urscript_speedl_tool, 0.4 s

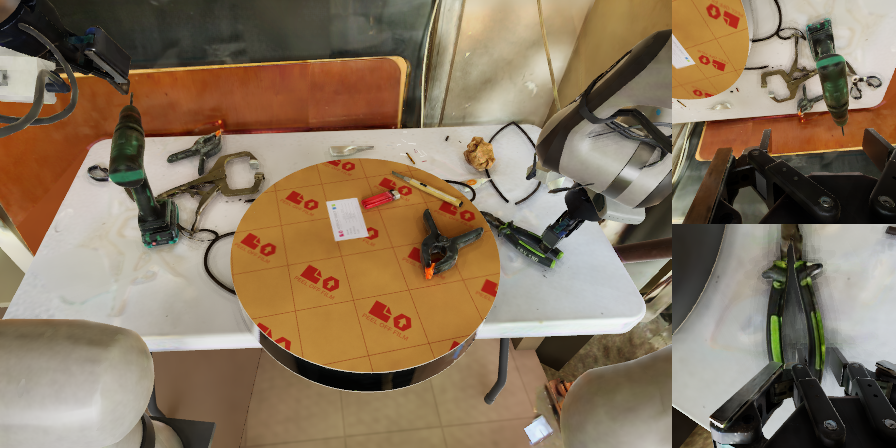R 422 672 543, -14 99 5, 77 8 63, 30. L -317 298 504, 5 87 50, -100 1 8, 88. Camera 694, -1 75 66, 100 1 0

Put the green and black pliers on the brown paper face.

speedl(in_tool([-0.001, 0.000, 0.000, 0.00, 0.00, 0.00]), a=5) # right
rq_move(169) # right
speedl(in_tool([0.000, 0.000, 0.000, 0.00, 0.00, 0.00]), a=5) # left
rq_move(0) # left
